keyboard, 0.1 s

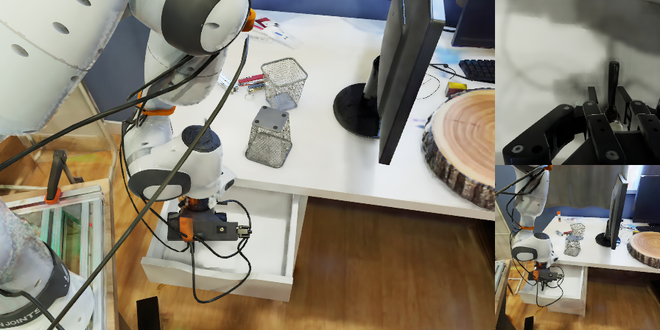R -123 862 494, -12 99 -1, -99 -12 -6, 25. Camera 745, 0 77 64, 100 0 0

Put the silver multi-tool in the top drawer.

> d2 r27 w2
